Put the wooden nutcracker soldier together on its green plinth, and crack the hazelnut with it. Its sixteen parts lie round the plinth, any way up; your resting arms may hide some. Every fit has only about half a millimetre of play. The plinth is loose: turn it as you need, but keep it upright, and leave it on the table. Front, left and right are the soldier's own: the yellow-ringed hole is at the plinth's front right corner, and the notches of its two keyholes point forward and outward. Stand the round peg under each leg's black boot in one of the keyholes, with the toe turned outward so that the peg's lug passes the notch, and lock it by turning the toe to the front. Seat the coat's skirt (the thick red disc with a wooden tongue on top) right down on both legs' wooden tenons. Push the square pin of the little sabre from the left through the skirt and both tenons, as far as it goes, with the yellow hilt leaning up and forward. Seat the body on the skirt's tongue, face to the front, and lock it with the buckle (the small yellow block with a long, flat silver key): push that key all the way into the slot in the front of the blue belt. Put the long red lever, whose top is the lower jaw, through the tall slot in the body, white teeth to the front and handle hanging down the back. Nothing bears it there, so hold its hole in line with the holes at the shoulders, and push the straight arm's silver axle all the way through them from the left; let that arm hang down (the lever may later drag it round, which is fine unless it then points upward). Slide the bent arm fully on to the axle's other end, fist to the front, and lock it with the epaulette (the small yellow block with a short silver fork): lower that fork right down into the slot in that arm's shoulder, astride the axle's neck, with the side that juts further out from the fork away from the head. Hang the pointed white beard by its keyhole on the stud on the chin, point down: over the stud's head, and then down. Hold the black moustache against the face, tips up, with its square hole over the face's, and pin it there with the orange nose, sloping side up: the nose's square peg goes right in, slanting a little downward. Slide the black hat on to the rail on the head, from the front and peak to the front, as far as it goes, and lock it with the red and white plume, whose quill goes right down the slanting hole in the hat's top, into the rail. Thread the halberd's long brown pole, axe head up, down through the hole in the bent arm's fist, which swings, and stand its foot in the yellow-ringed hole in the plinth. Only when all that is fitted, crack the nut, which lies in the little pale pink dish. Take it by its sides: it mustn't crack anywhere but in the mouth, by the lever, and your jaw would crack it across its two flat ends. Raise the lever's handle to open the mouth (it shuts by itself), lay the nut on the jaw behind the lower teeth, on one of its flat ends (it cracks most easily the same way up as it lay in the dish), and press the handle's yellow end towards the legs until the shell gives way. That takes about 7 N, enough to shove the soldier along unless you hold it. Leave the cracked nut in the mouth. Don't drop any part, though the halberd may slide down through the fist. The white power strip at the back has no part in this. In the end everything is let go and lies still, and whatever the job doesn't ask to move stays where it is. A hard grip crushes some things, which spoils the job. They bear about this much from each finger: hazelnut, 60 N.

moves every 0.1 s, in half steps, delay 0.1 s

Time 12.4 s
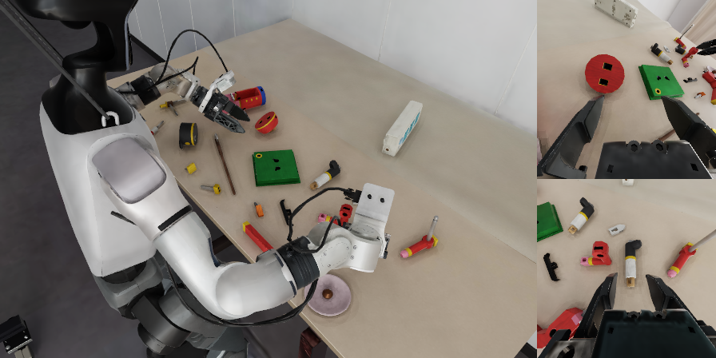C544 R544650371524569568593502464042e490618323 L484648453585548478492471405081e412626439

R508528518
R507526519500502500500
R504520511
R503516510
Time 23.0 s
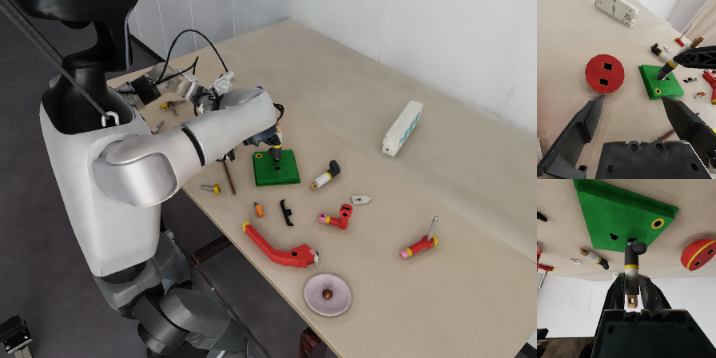C544 R504641431567570525463502593018e492589381 L484648453585548478492471405081e412626439

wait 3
R500502500
R500504500502498499490
R500506500
R500506500
R503506501
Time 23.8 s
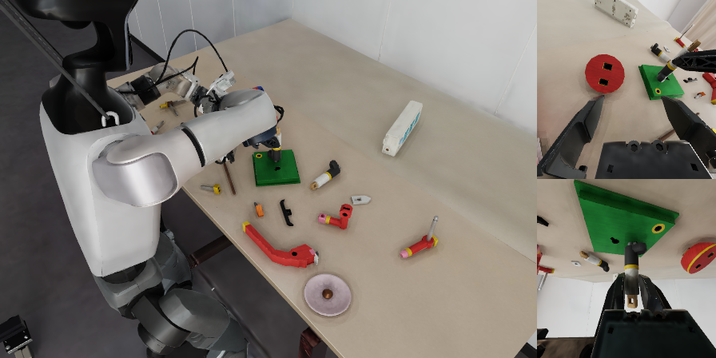C544 R504643430566570526463501593018e492590381 L484648453585548478492471405081e412626439

R501510502
R501512502
R501512502
R501508502
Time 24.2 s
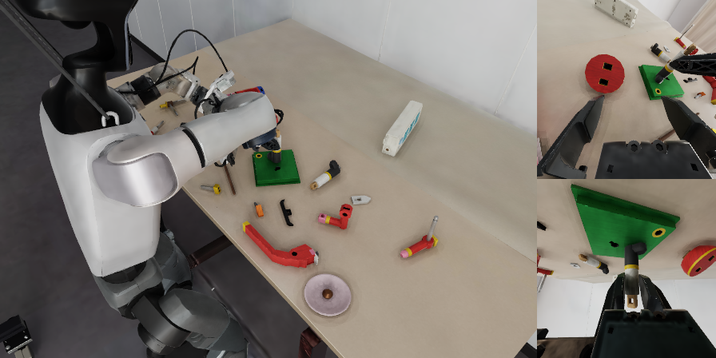C544 R503644430566570526462501593018e492591381 L484648453585548478492471405081e412626439

R501504502
R503504501
R500500500
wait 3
R500500500500492500490
R501500502500486500490
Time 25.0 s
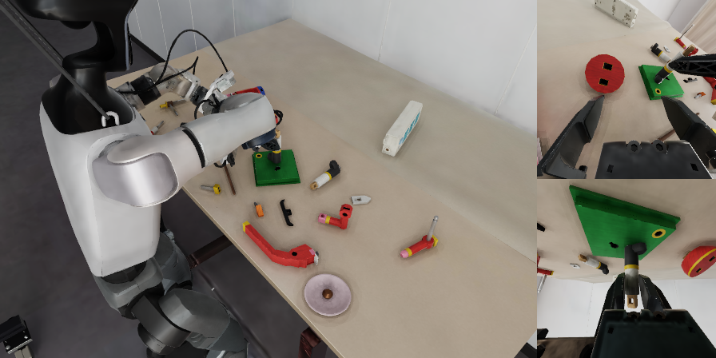C544 R504645431567570526462501593018e492591381 L484648453585548478492471405081e412626439

R498500501500472500490
R498500501499462498490
R497500502499454498490
R497500502499454498490
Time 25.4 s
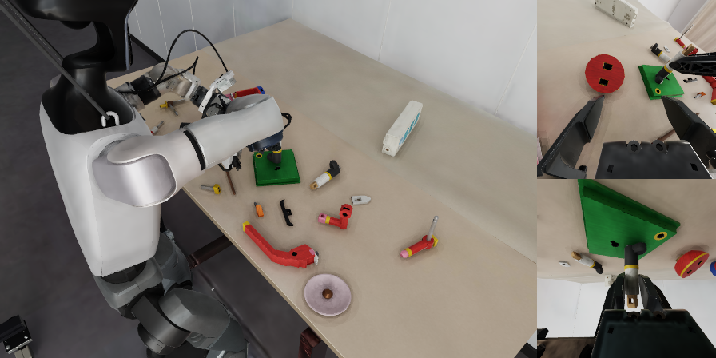C544 R504645431560570539445501583018e496589377 L484648453585548478492471405081e412626439

R497502502499454498490
R497502502498456497490
R497502502498454497490
R496502500497454499490
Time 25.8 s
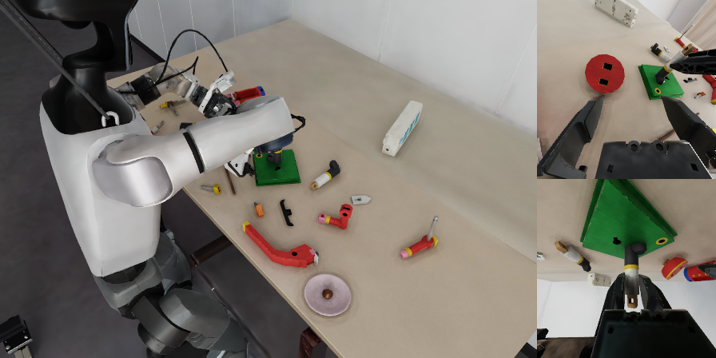C544 R504645431549570552427501568018e499586372 L484648453585548478492471405081e412626439

R496502500497454499490
R496502500497454499490
R494502501499462498490
R496502500499470498490
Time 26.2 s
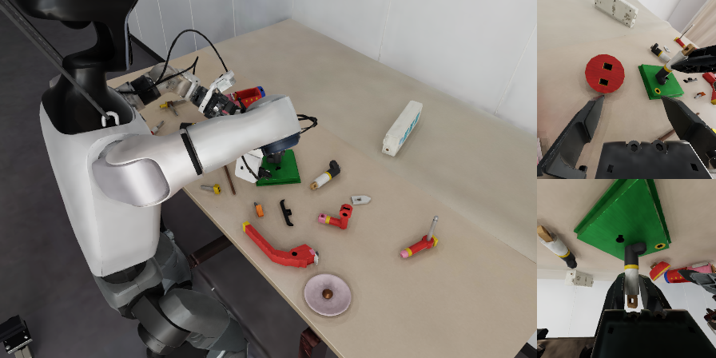C544 R504645431532570564411501545018e500583368 L484648453585548478492471405081e412626439

R496502500499482498490
R496502500497492499490
hold
hold
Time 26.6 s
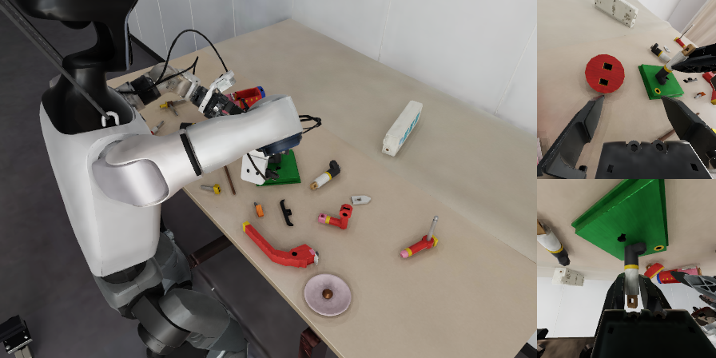C544 R503645431529569566408501539018e501583367 L484648453585548478492471405081e412626439

hold
hold
R498500501498498501515
R498500501500498500515
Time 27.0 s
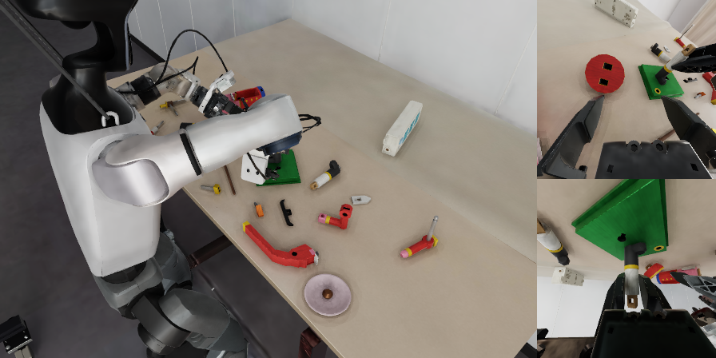C544 R503645431528570566408502538020e501583367 L484648453585548478492471405081e412626439

R500500500500500500511
R506494503
R505496501
R505496501
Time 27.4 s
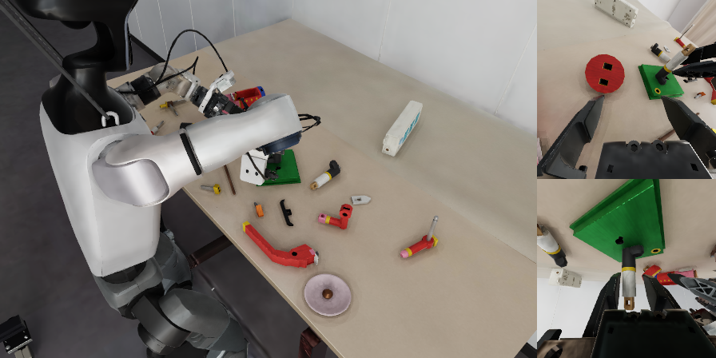C544 R503645431527571565407502537032e501582367 L484648453585548478492471405081e412626439

R504496500
R502492496
R498488492
R487478478
R481470467
R478470466
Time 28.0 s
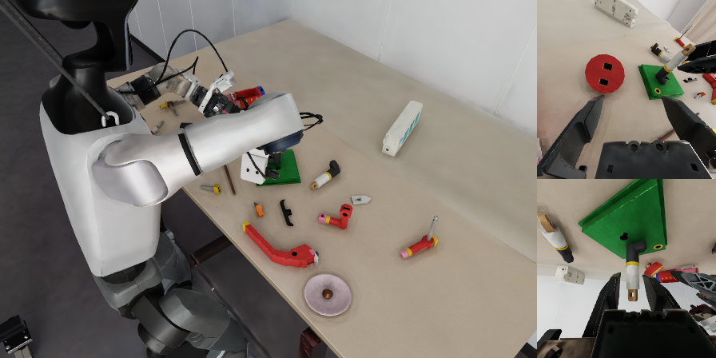C544 R503642428529570565408503538032e501580365 L484648453585548478492471405081e412626439

R475476473
R480486486
R486496496
R491500501
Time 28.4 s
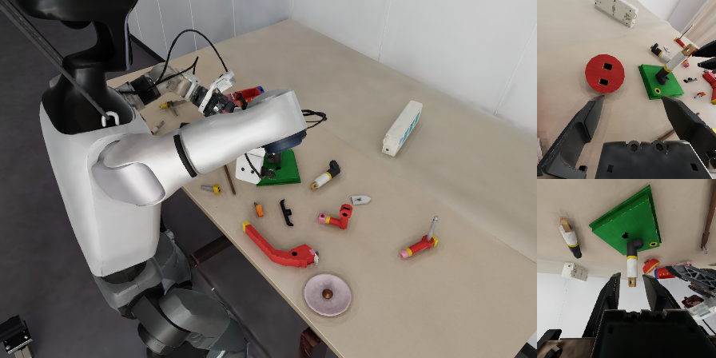C544 R501638424529570565408502538032e501577360 L484648453585548478492471405081e412626439

R494500501
R494500501
R494500501
R493500500
R495502499
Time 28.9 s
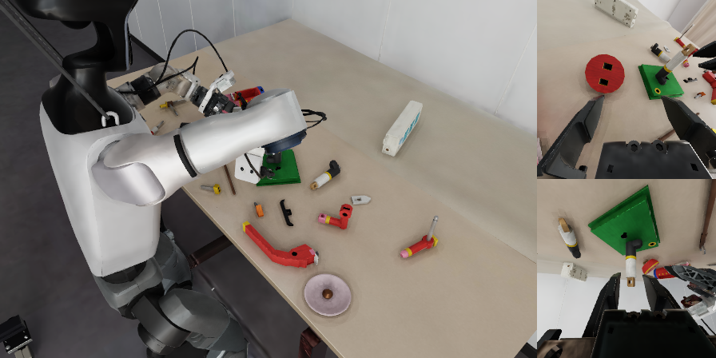C544 R501638424528570566407502538032e501577360 L484648453585548478492471405081e412626439

hold
hold
hold
R502500499503502505510 L502494499504498500460
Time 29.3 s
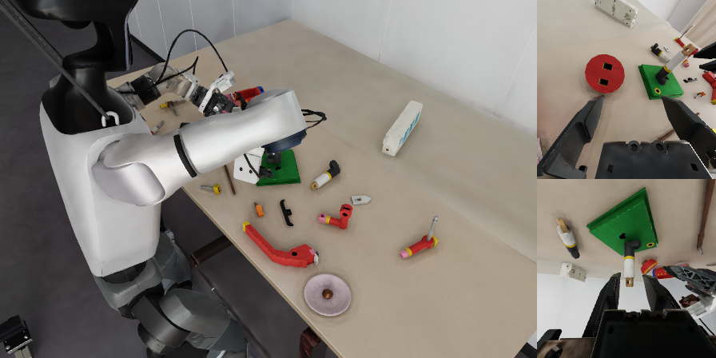C544 R500638424528570566407502537032e502577360 L484648453585548478492471405081e412626439

R503498501506502510510 L503490498511498498460
R504492500511506519506 L506478494522498494474
R507488500516508528500 L507470489529496490493
R510486501522510534500 L510460478534496483500
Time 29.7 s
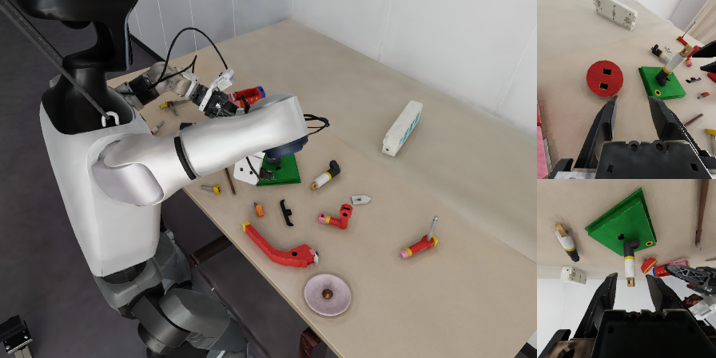C544 R501638424524570568408493539042e502578358 L485646452586548483493479402042e411626438

R508486502524510537500 L513454471535496477500
R511484503524512537500 L512452461533496469500
R511484503525512539500 L512446454532494463500
R511486503527514538500 L507444445525494460500
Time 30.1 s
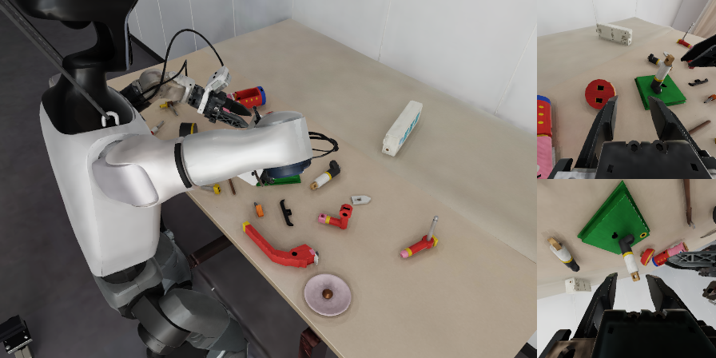C544 R503636423513564576417465544042e504581351 L486639445593536495494501400042e407631431

R511486503527514538500 L504442440520494456500
R512484505528514537500 L497448435513494455500
R515482505528516537500 L491448433508492454500
R514484504528516537500 L484452437502490452500
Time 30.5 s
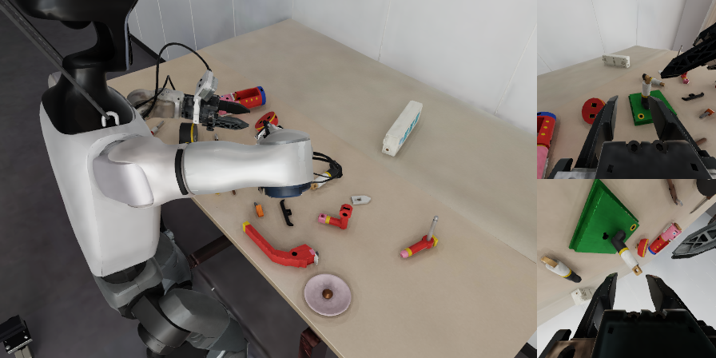C544 R504635423506554584432441543042e504584346 L486632436599512503502510401042e401635419

R514482504527516535500 L480454438498490453500
R515484503527518535500 L472458444493490453500
R515484503527518535500e500532479 L470460448492490454500
R517486502527520535500e499532482 L463472457485490455500
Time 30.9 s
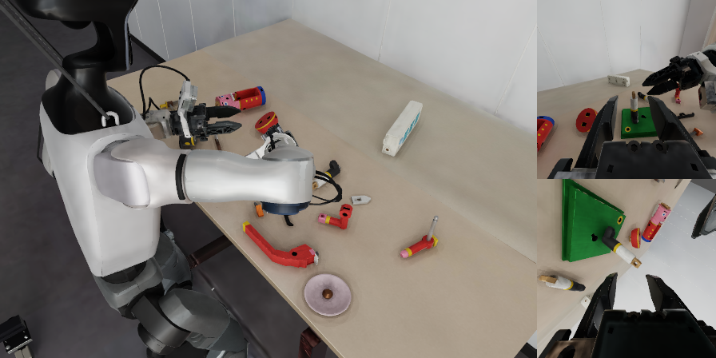C544 R506634422505543590452422539042e505589343 L482626428598486512513505401042e396636404

R515482503529520534500 L461478460482488457500
R516480504529520534500 L458486467481488460500
R517484502527522535500 L460492470482490464500
R517486502526522533500 L468498477484494472500
